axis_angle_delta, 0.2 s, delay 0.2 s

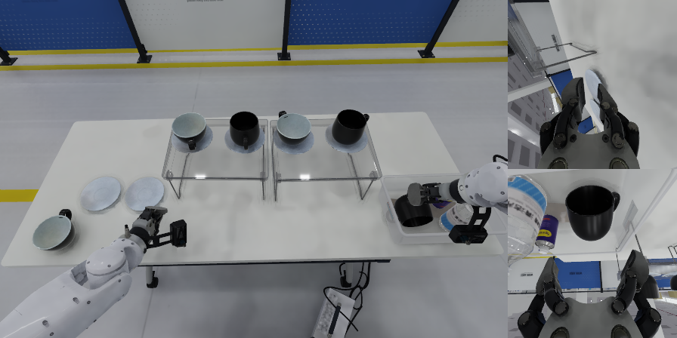R 497 -440 145, 39 -2 -92, 4 100 0, 112. L 501 324 69, 84 -13 -53, -52 10 -85, 22. Camera 157 31 780, 57 1 -82, -1 -100 -2

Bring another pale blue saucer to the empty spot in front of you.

right position: -0.1 -0.1 0.0; rotation: -0.49 0.39 -0.78 0.2; gripper: 11.2
left position: -0.2 4.7 -1.4; rotation: -0.13 0.07 0.99 4.1; gripper: 2.2
